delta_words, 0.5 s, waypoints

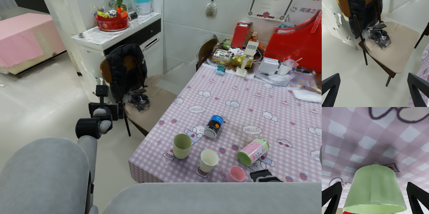R 405 675 186, 43 90 1, -1 0 100, 86. L -223 505 494, -1 50 87, 100 1 0, 89. Base. Camera 698, 0 72 70, 100 0 0

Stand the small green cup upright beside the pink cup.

R left 6 up 10 tipleft 1 open 2 L right 0 close 1 B500500500
